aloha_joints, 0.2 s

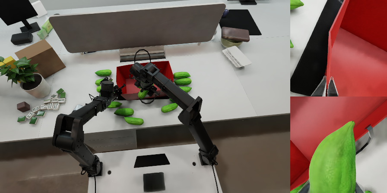R joints 42 132 140 -85 10 82, 382 0 170, 27 3 -96, -63 -75 -20, 45. L joints -18 97 56 1 0 -42, 442 164 109, 72 -24 -65, 20 -83 53, 3. Camera -99 29 918, 50 -3 -86, -9 -100 -2
[-0.310, 1.687, 0.980, 0.025, -0.001, -0.737, 0.03, 0.736, 2.304, 2.444, -1.480, 0.167, 1.429, 0.51]

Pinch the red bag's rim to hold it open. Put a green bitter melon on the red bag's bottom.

[-0.310, 1.687, 0.980, 0.025, -0.001, -0.737, 0.00, 0.650, 2.370, 2.504, -1.245, 0.002, 1.123, 0.00]
